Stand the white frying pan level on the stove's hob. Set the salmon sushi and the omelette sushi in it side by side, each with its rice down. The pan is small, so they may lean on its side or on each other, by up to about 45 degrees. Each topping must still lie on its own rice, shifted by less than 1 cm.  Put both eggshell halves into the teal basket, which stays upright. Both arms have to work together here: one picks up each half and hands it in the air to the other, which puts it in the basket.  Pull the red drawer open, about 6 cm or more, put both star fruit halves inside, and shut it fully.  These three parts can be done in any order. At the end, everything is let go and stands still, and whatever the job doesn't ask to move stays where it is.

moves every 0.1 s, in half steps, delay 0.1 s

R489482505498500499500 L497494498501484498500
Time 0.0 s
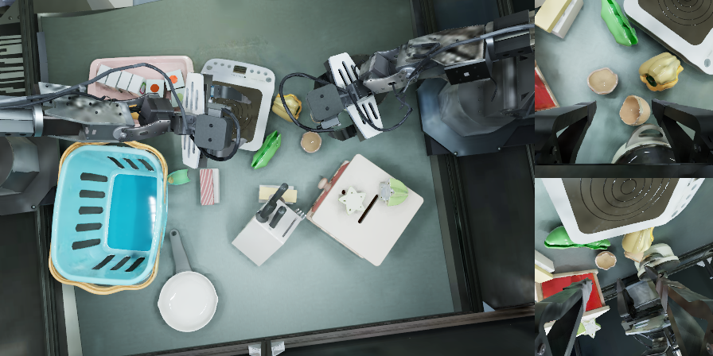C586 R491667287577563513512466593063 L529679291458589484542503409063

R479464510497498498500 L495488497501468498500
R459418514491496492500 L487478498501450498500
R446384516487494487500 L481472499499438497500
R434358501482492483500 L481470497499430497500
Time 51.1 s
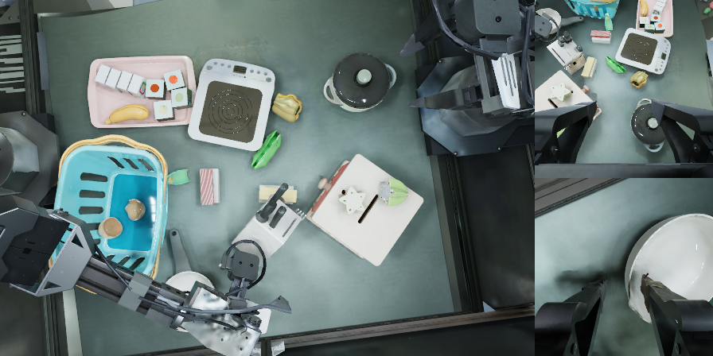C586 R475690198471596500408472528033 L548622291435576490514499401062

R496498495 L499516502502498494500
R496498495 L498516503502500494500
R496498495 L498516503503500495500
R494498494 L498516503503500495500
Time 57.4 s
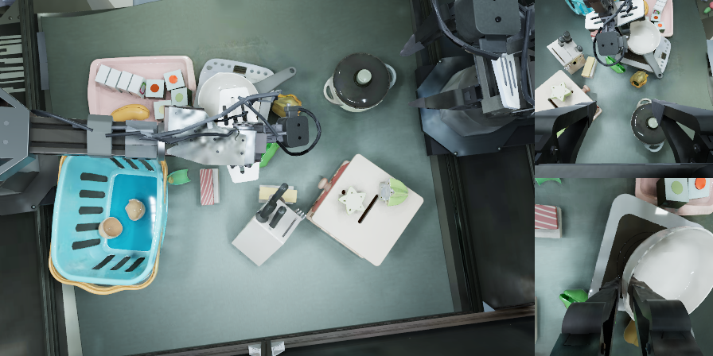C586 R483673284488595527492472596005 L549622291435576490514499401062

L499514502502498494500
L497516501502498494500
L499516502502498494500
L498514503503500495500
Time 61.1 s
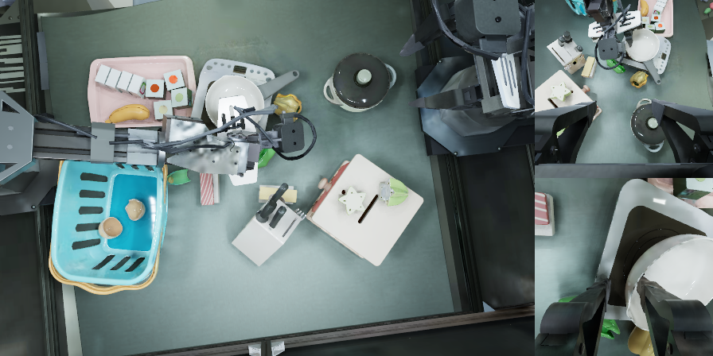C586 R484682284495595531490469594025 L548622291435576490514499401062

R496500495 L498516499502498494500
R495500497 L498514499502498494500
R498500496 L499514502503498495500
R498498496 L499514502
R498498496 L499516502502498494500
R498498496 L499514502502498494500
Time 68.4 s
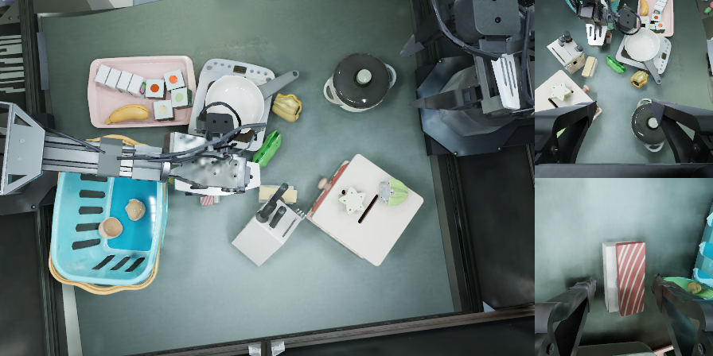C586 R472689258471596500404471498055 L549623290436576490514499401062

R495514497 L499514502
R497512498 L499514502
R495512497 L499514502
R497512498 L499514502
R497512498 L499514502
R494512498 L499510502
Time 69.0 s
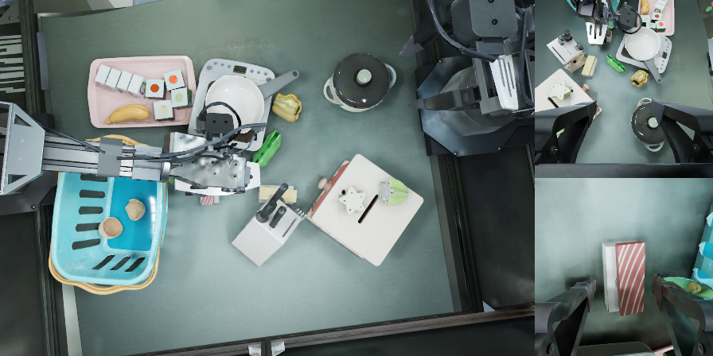C586 R472689258471596500404471498055 L548623290436576490514499401062

R496514499 L499510502
R497512498 L501510503
R497512498 L499510502
R494512498 L501510503
R496514499 L499508504
R496514499 L499508502
R496512499 L501510503
R497512498 L499508502
R497512498 L499508502
R494514498 L499508502
R497512498 L499506502
R497512498 L499508502
R497512498 L500508500
R497512498 L500508500
R497512498 L499508502
R496512499 L499506502
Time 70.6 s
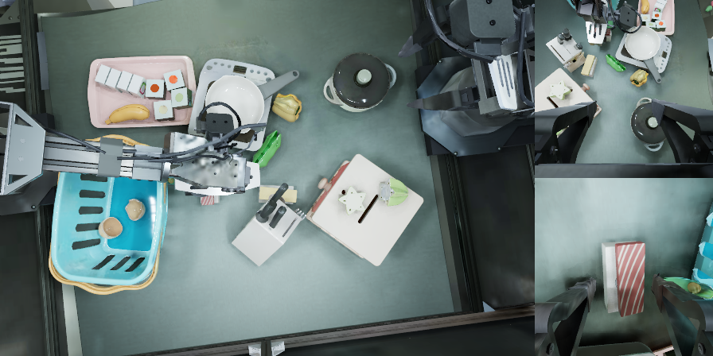C586 R471690258470595500405470498055 L548623290437577490515499401062

R498508499 L500508500
R500504500 L499508502
L499508502
L499508502
R498504499500500500460 L499508502
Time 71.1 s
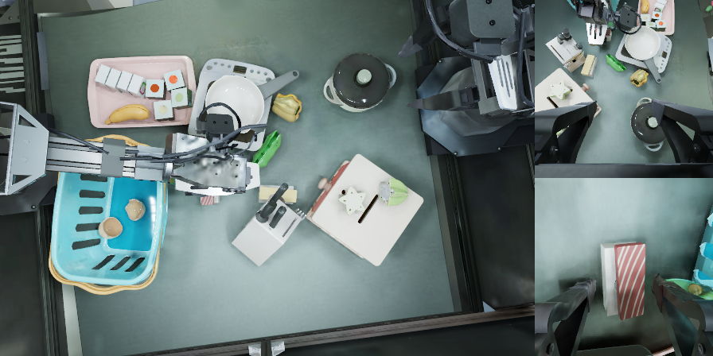C586 R471691258469595500405469498055 L548623290437577490515499401062

R498504499500500500460 L499508502
R505486503498494503460 L500506500
R509470511497488505461
R513446521494472508462
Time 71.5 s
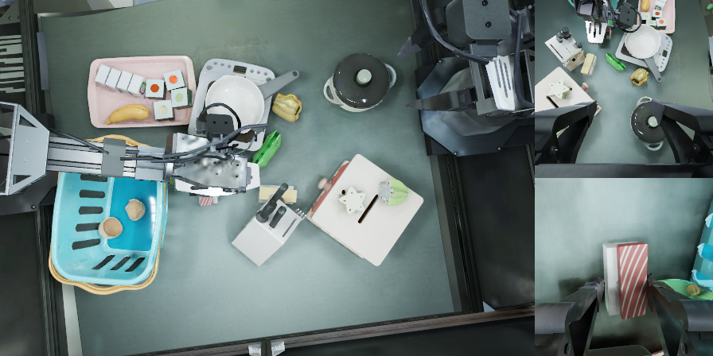C586 R471690258468595499405468497039 L548624290437577490515499401062

R514430529492458512462
R514420541489442517490
R511414541487432520490
R511416551484426523490
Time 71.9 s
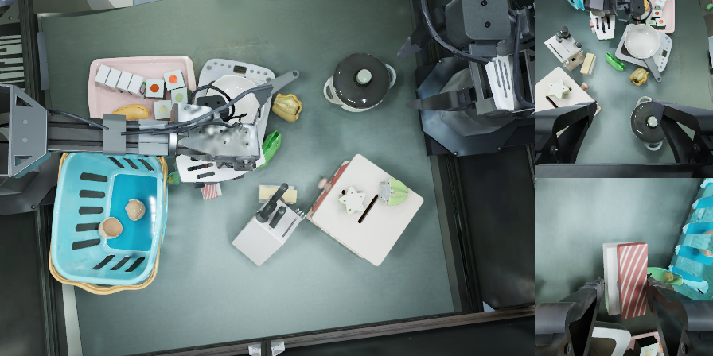C586 R473678262462591485413459474039 L548624291437577490515499401062

R515418556482424524490
R521428569483426522490
R525438582485430522490
R535460588486440517490
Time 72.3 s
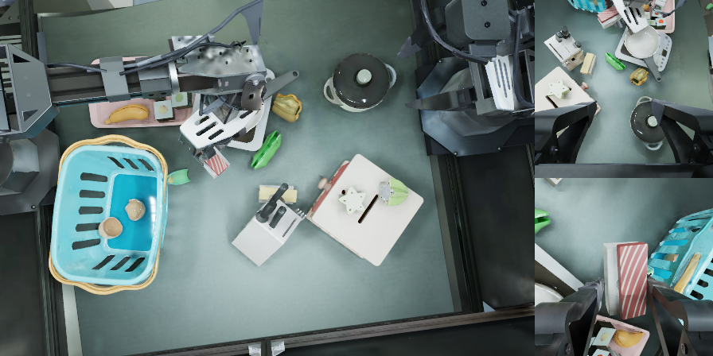C586 R476666273462583459440444443039 L548624291437577490515499401062

R538478593487446515490
R538504586489452512490
R536520575491458510490
R526528551493472507490
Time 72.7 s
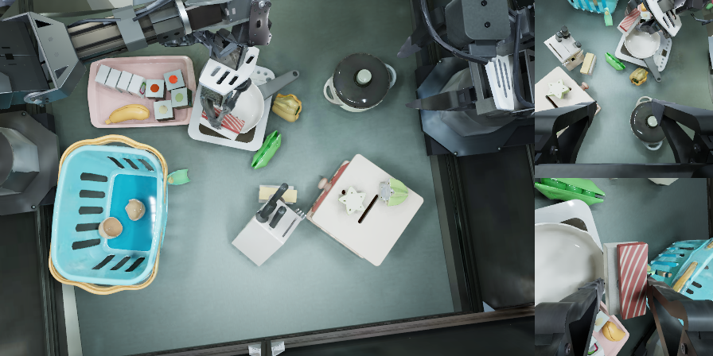C586 R482664288470576443468435431039 L548624291437577490515499401062

R518526531495484504490
R511512512497492501490
R508500506
R505494503
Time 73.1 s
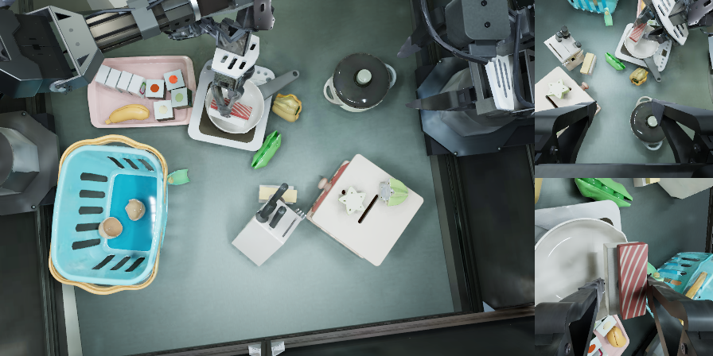C586 R484669293472574438476433430039 L548624291437577490515499401062

R504494505
R504494505
R502494504
R502492504
R504494505
R502492504
R502494504
R504492505
R504492505
R504492505
R502492504
R501492506
R502494504
R502494504
R501492506
R502492504
R501494506
R501494503
R501494506
R501494506
R501494506
R501494506
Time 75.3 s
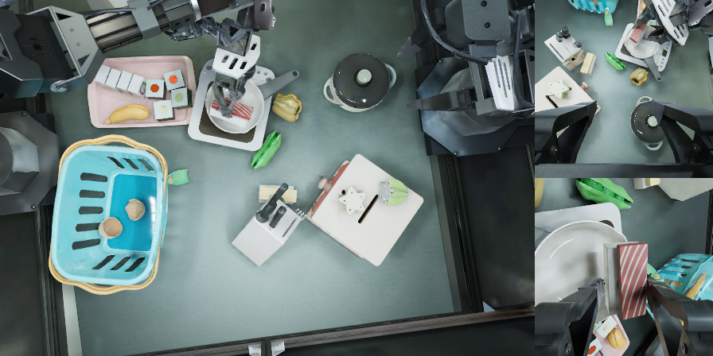C586 R485669293473574438476433430039 L548624291437577490515499401062

R500508507496498502490
R500522507493498507490
R499532509491498510490
R499536509489498512490
R498532506497498501490
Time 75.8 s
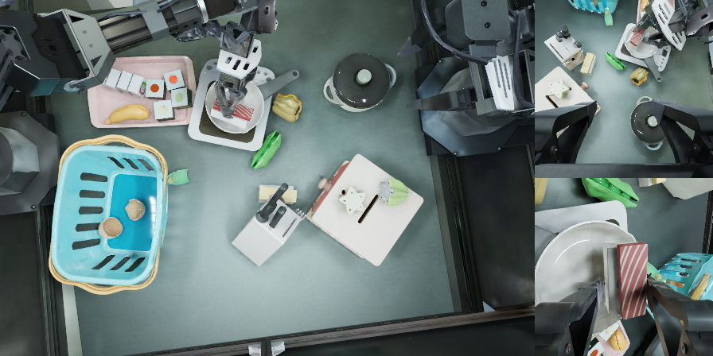C586 R485674293470570435480429433039 L548624291437577490515499401062

R497528505502498489490
R494522501510498482490
R494508501513498477490
R496504502511498483490
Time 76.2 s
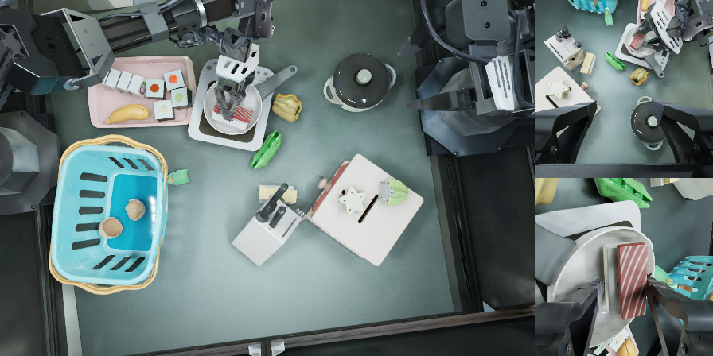C586 R484679293474572436476431432039 L548624291437577490515499401062

R496500502506498492490
R496498499501498498514
R493496496500500500506
R493498496
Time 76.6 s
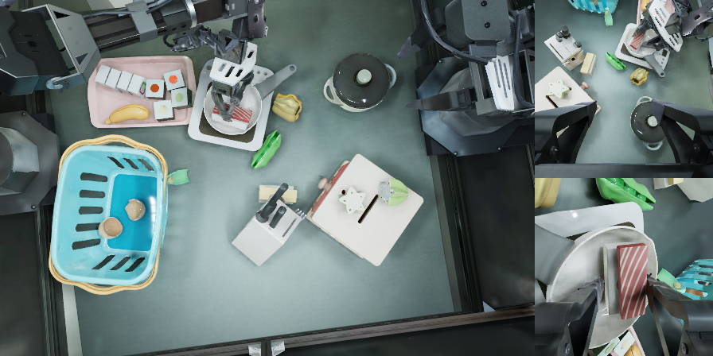C586 R484679293478575438473434430042 L548624291437577490515499401062

R496498499
R496496499
R496498499
R495498497
R496498499
R496498499
R496496499
R496498499
R496498499
R496498499
R497496501
R496496499
R496496499
R496498499
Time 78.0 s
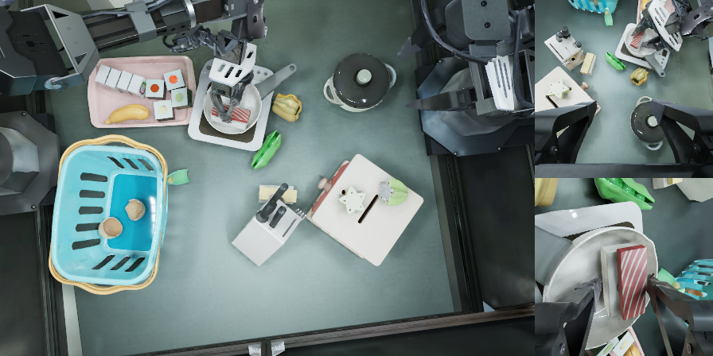C586 R484679293478575438473434430044 L548624291437577490515499401062

hold
hold
R497496501
hold
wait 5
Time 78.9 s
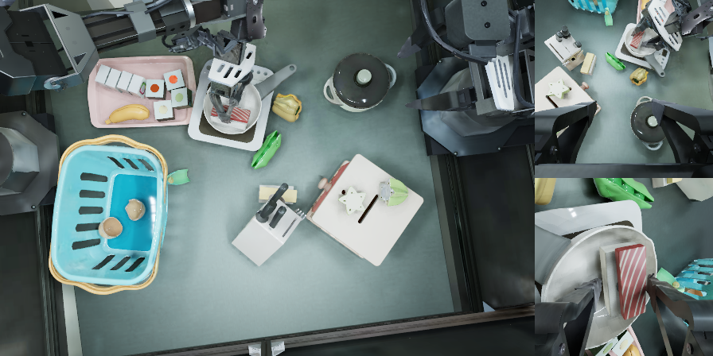C586 R484679293478575438473434430044 L548624291437577490515499401062

hold
R505480511
R510462521
R519436518507502493500
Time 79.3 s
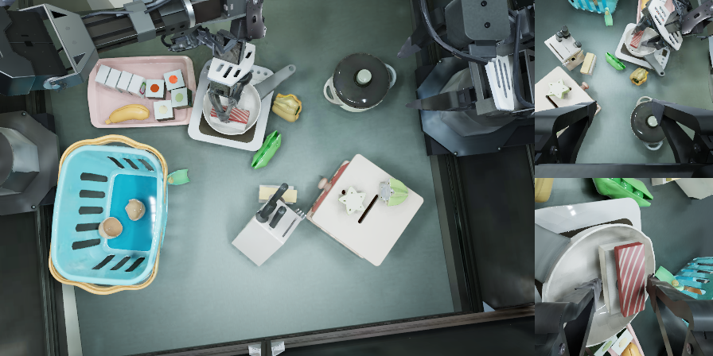C586 R483678293477575438473434430044 L548624291438577490515499401062

R529424510513502485500
R538428465525504471516
R543432425535508459516
R543466375540512455510
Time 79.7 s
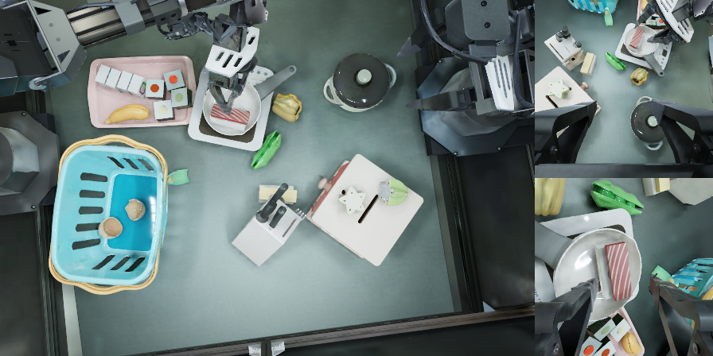C586 R487668294485583446467444424054 L548624291438577490515499401062

R540498351538514454500
R538536357536512457500
R539556370535510459500
R540568401527506467500
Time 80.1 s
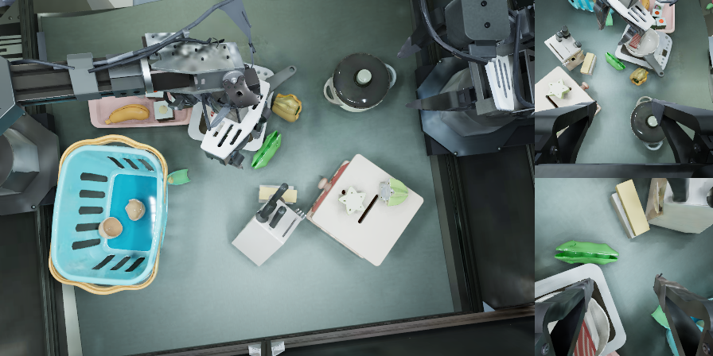C586 R494669270505595468450475417059 L548624291438577490515499401062

R540566426520506475500
R533552455510502485500
R525550473506500494500
R513538485
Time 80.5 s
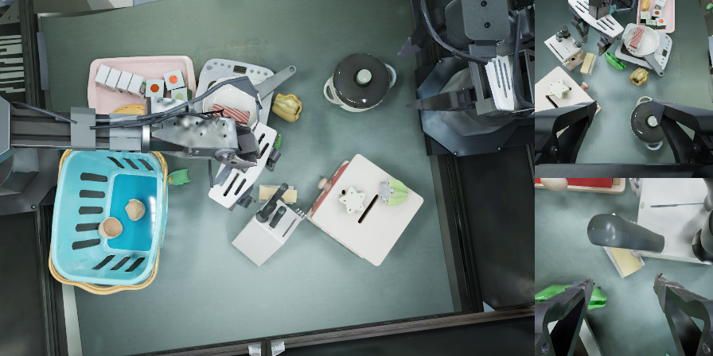C586 R500678258518596479445492417059 L548624291438577490515499401062

R507526490
R504516491
R503512492
R503512492
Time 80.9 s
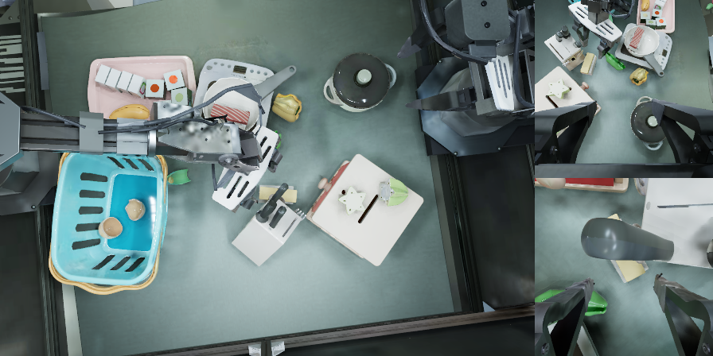C586 R500680258518596480445493417059 L548624291438577490515499401062

R503512492
R504512491
R504512491
R504508493
R504506493
R504506493
R506506492
R504506493
R504506493
R504504493
R504506493
R504506493
R504506493
R504506493
R504506493
R504504493
R506504492
R505506496
R504504493
R506504492
R508520488
R513534485
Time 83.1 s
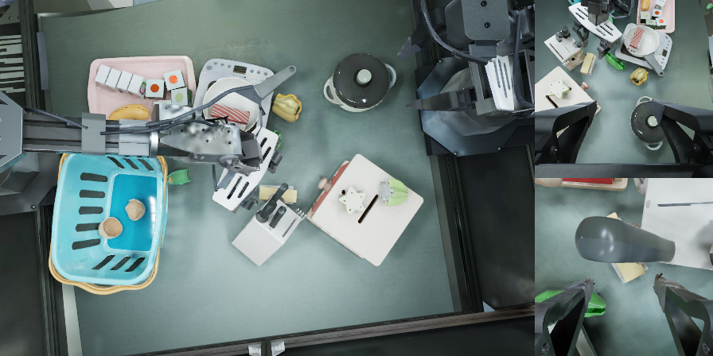C586 R500681258518596480445493417059 L548624291438577490515499401062

R513542480
R515540481
R514532483
R513528487
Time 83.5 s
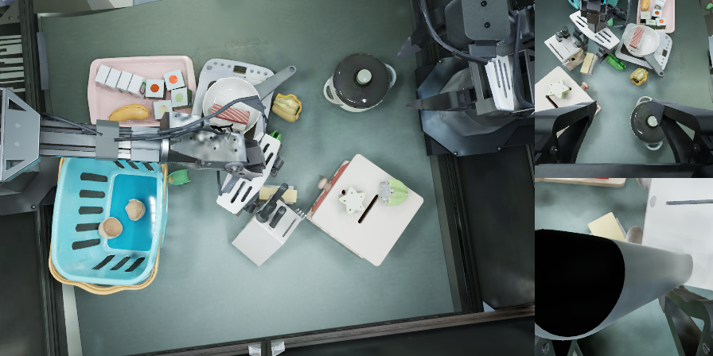C586 R501688256517597480445493417059 L548624291438577490515499401062

R512516489
R511506491
R506502494
R506498499
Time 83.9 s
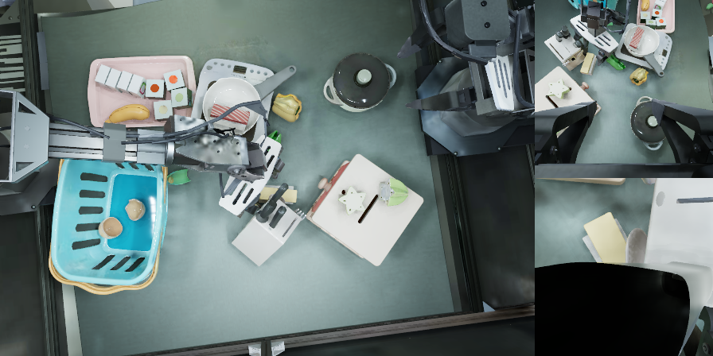C586 R501690255517597480445493417059 L548624291438577490515499401062

R505498496
R507498497
R507498497
R507498497
R507496497
R505500496
R507498497
R507496497
R507496497
R507498497
R506498499
R507496497
R507498497
R507498497
R507498497
R507498497
R507496497
R506500499
R507498500
R507498497
R507498497
R507496497
R507498497
R507498497
R507498497
R509496497
R512498493
R509500494
R506502494
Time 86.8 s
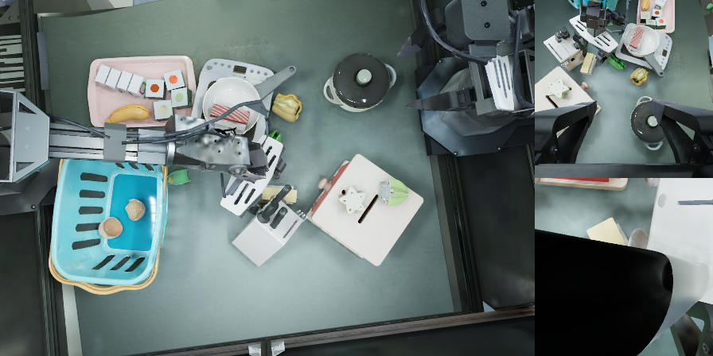C586 R502690255518596480445493417059 L548624291438577490515499401062

R502504497500500500460
R501504496500502500460
R502504497500500500460
R501504496500500500461
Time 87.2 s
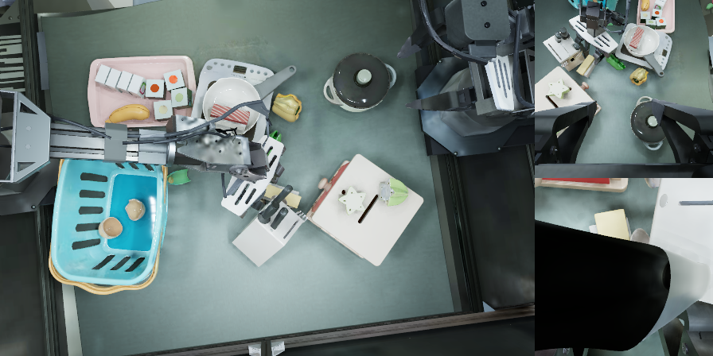C586 R503689255518596480445493417039 L548624291438577490515499401062

R502504497500500500461
R501504496500502500461
R499504497
R499504497
R501504496
R499504497
R501504496
R499504497
R501504496
R499504497
R501502496
R499504497
R499506497
R501504496
R499504497
R499506494
R499504497
R501502496
R499506497
R499504497
R499504497
R501504496
R502502497
R499504497
R499504497
R499504497
R499506497
R488498504500494500490
R474490509500490500490
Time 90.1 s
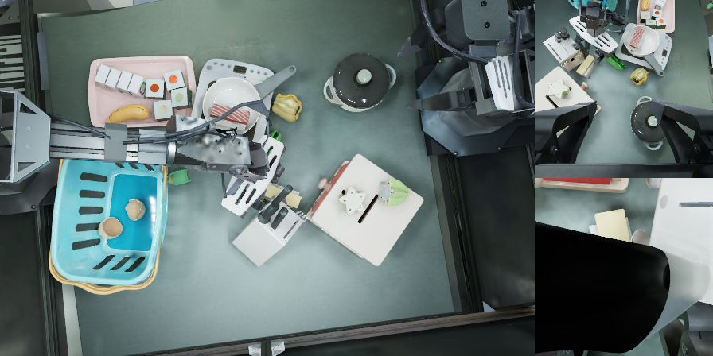C586 R503689255518596480445493417039 L548624291438577490515499401062

R463482516500490500490
R457476521500490500490
R456476526500496500490
R454480529500502500490
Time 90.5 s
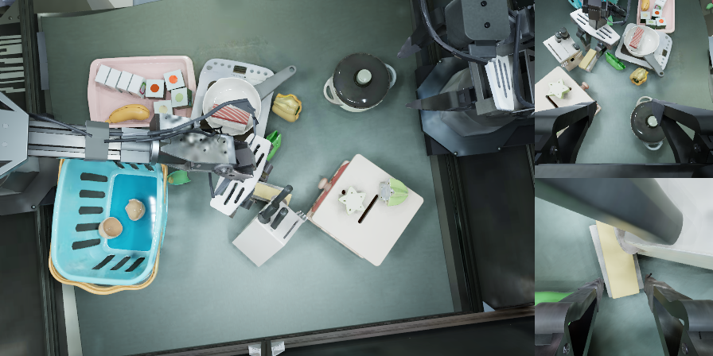C586 R497688256519596481448493415039 L548624291438577490515499401062

R453488534500516500490
R451494530501528498490
R453504531500548500490
R458510527500564500490
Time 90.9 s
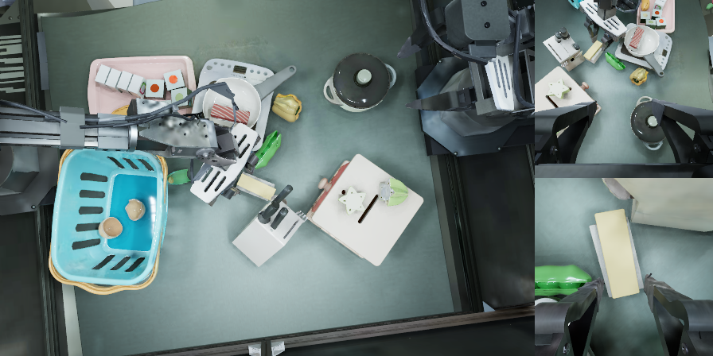C586 R489686260516596479436494423039 L548624291438577490515499401062

R464512521500572500490
R468518519501574503490
R474520514502572504490
R479518513502570501490
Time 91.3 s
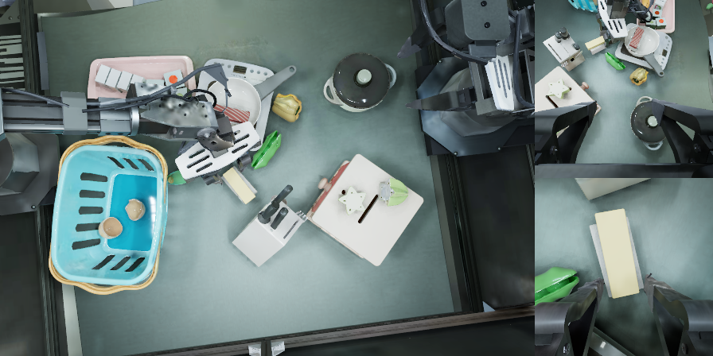C586 R483688263505596473408494460039 L548624291438577490515499401062

R483516510501554503490
R489514512501538503490
R496508509502520501490
R497506508502508501490
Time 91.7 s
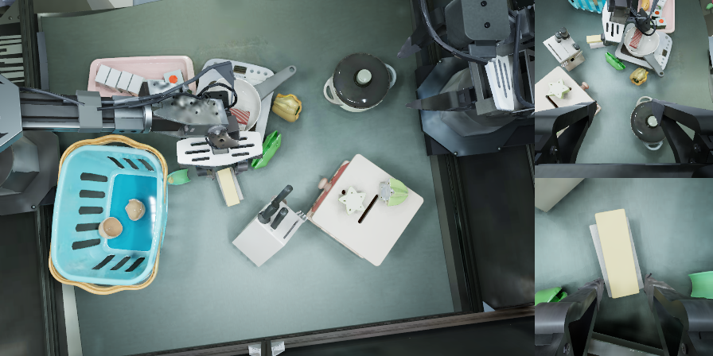C586 R480689263496596473401494492039 L548624291438577490515499401062

R501504506500502500518
R501506506500500500518
R498506506501500503515
R500504507
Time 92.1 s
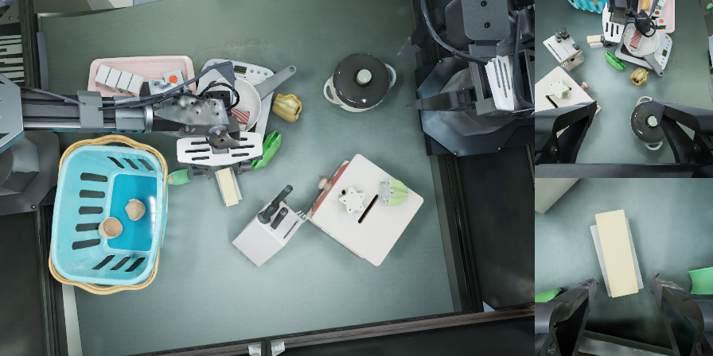C586 R479689264496596473400494494054 L548624291438577490515499401062

R502504508
R503504507
R500508507
R500506507
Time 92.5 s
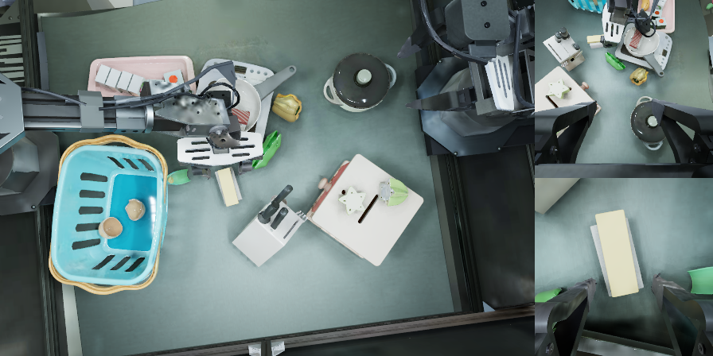C586 R480689264495596473400493494055 L548624291438577490515499401062

R502504508
R501506506
R501506506
R501506506
R500506507
R500506507
R501506506
R500506507
R498506506
R498506506
R501506506
R500504507
R500504507
R500506507
R500506507
R501506506
R498506506
R501506506
R500506507
R500504507
R500504507
R500506507
R500506507
R498506506
R502506497510488499500
R507506490520476499500
R507504476530468498500
R504500462534468499500
R503496466531474497500
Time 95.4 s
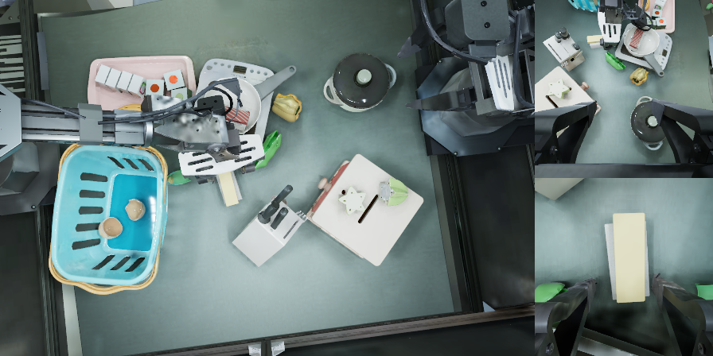C586 R482691262498599485403495476055 L548624291438577490515499401062

R501496477526480498500
R498496492516490498500
R497496498507498500500
R499494502
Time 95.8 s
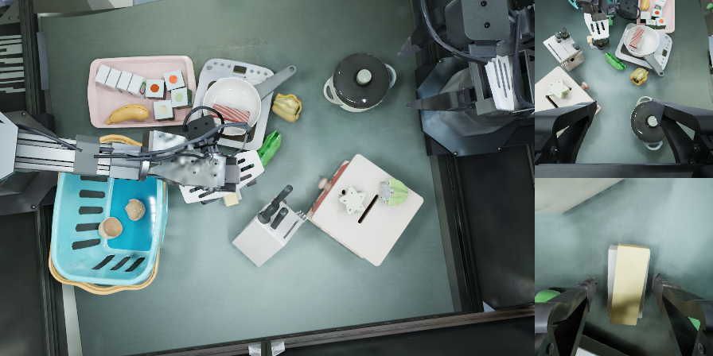C586 R482691258500600498407499464055 L548624291438577490515499401062

R500494500
R501492498
R501494498
R501494498
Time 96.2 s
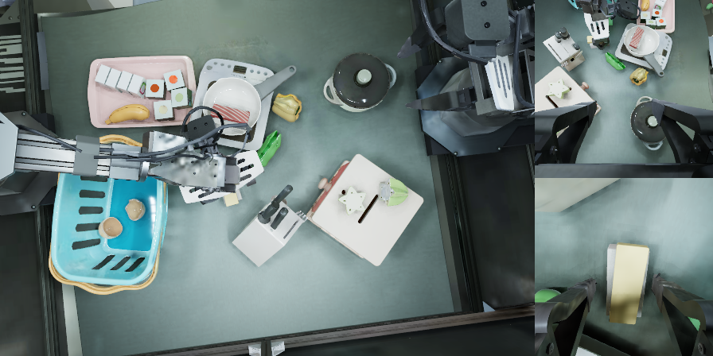C586 R482691258500600499407499464055 L548624291438577490515499401062

R501494498
R501494498
R503494499
R503494499
R501494498
R502494497
R501494498
R503494499
R502494497
R503494499
R503494499
R503492499
R503494499
R503494499
R503494499
R501494498
R503494499
R501494498
R501494498
R501494498
R501494498
R501494498
R501496498
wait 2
R501498498501500498460
R502498501501500498460
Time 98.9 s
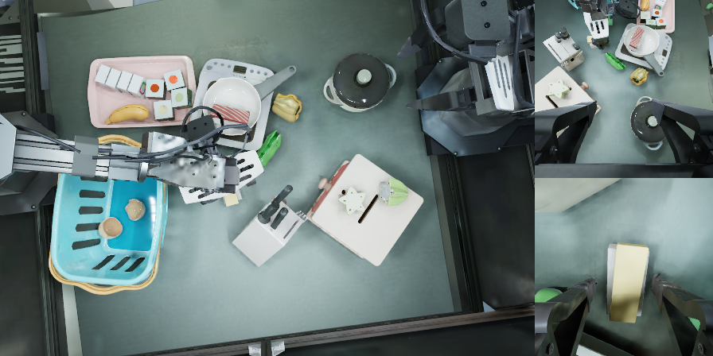C586 R482691258500600499407500464049 L548624291438577490515499401062

R502500501500500500460
R499500502500500500464
R500500500500500500464
R500500500500500500464
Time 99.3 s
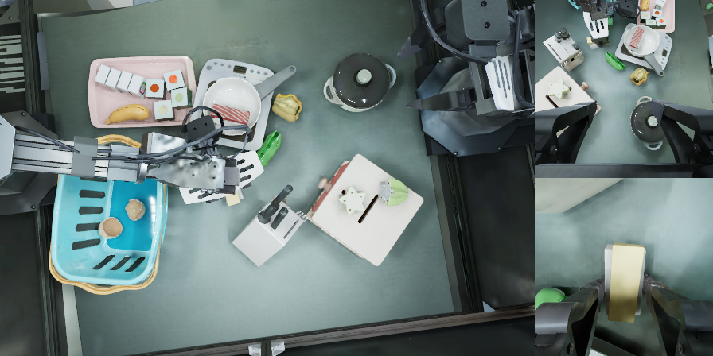C586 R482691258500600500407500464036 L548624291438577490515499401062

R501482506496492502490
R501464510494486506490
R503438517487472508490
R501422527484462513490
R503412543479452517490
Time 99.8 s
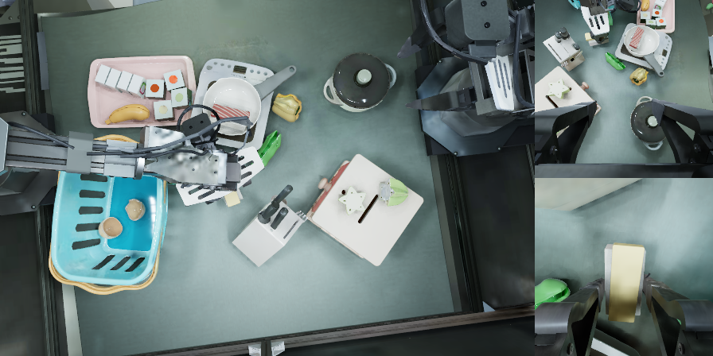C586 R482684258496600495411494455036 L548624291438577490515499401062

R503410550477448520490
R505418571474442521490
R506424584473440523490
R508450602475446522490
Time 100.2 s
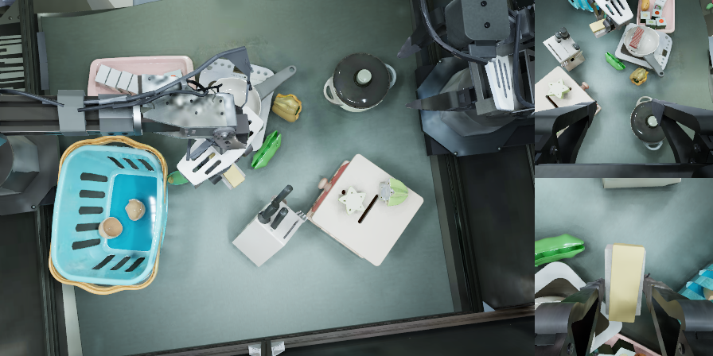C586 R483668267488597480431477431036 L548624291438577490515499401062

R510472610478454519490
R514492615482462517490
R516504617482466517490
R515516604484470513490
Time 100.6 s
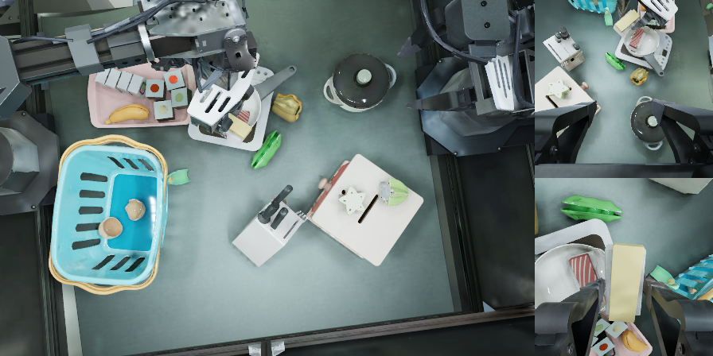C586 R485662286486593465455463419036 L548624291438577490515499401062

R514522594485474512490
R510530564490482508490
R507534543494490506490
R504524522495494504490
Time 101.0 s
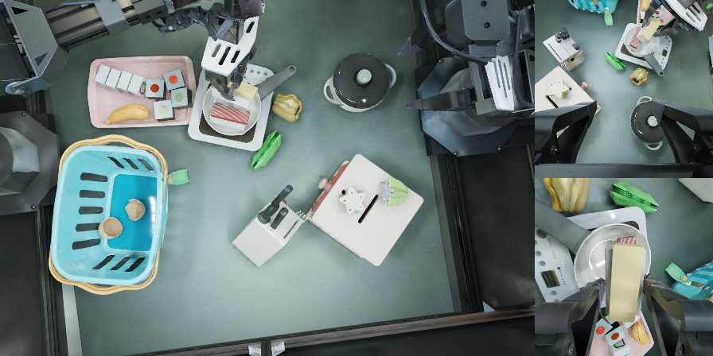C586 R487665301487590458468456416036 L548624291438577490515499401062

R502516508495496504490
R499510504
R499510504
R498510506
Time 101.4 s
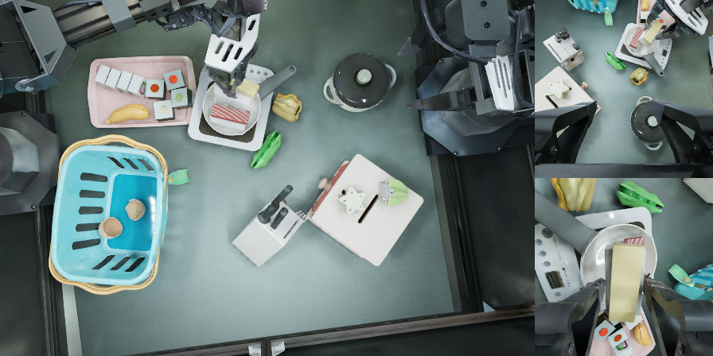C586 R488666302486589457469455416036 L548624291438577490515499401062

R499510504
R498510506
R499510504
R500510507
R500510507
R499510504
R499510504
R498510506
R498510506
R499508504
R498510506
R498510506
R498508506
R498510503
R498510506
R498510503
R498510506
R498510506
R498508506
R498506506
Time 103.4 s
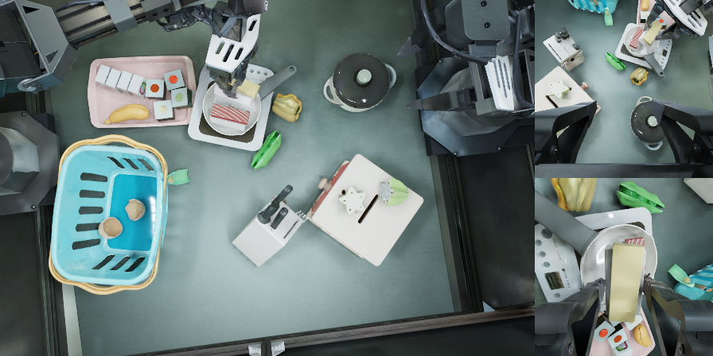C586 R488666302486589456470454416036 L548624291438577490515499401062

R498506506
R496522507
R496538507
R493548507
R491552506
R491546503502500501490
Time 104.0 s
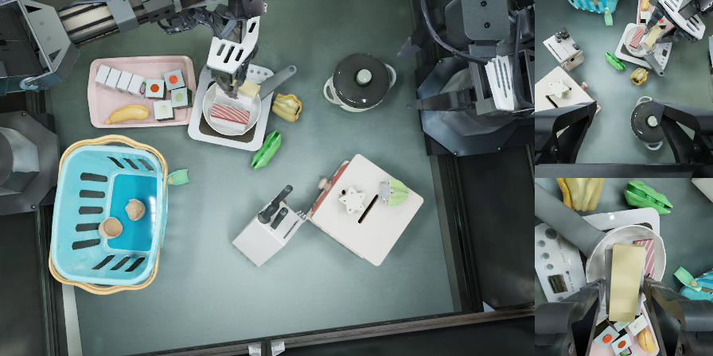C586 R488671303487589456470454416036 L548624291438577490515499401062

R492540502504500501490
R493532500514500497490
R494524494521500495490
R498506492518502495490
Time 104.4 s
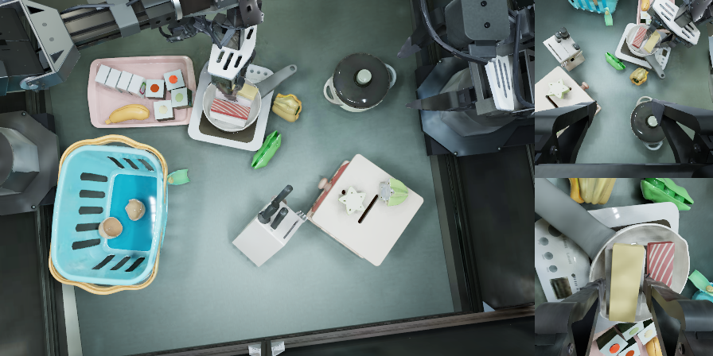C586 R487678304488591460471459414036 L548624291438577490515499401062

R496502495511502498490
R497502493503502499514
R498500492502502501508
R497498493502500501506
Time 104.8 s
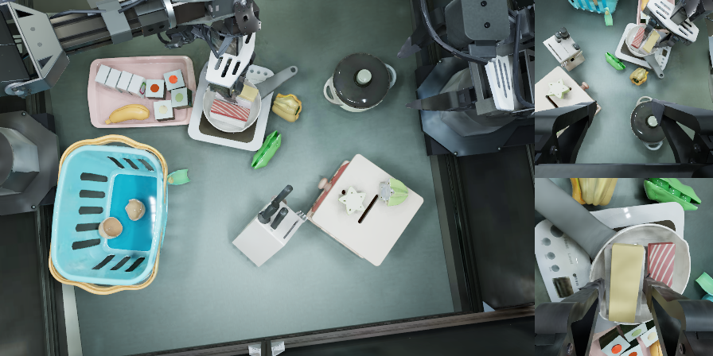C586 R487678303490593466470464412039 L548624291438577490515499401062

R497500493
R496502495
R496500495
R496500495
